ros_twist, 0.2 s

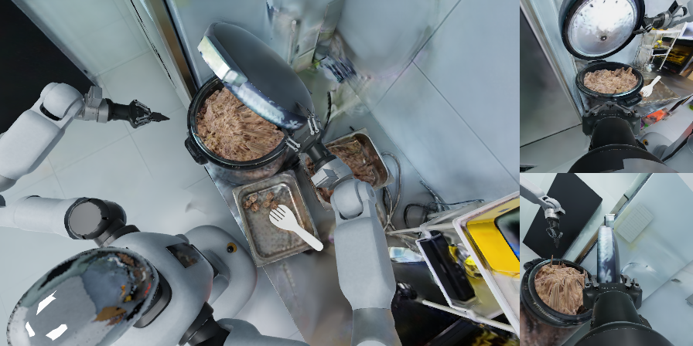R 554 59 498, 31 94 -13, 75 -16 64, 67. L 329 396 328, 65 -50 -57, -61 -79 0, 0. Camera 223 -134 1219, 20 18 -96, 68 -73 0

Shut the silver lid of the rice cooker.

right_twist: {linear: {x: -0.098, y: 0.032, z: -0.040}, angular: {x: -0.13, y: -0.35, z: -0.06}}
right_gripper: {position: 0.067}
left_twist: {linear: {x: 0.000, y: 0.000, z: 0.000}, angular: {x: 0.00, y: 0.00, z: 0.00}}
left_gripper: {position: 0.000}
